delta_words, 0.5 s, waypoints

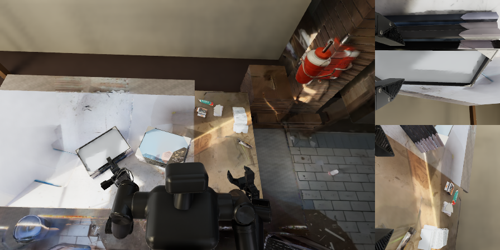R 336 1272 361, -21 55 81, 97 -1 26, 103. L -529 1430 454, -58 45 68, -28 -89 36, 55. Camera 1538, 2 88 47, 100 -2 0

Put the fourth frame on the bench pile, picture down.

L right 21 up 104 near 24 tipnear 1 tipright 1 open 48
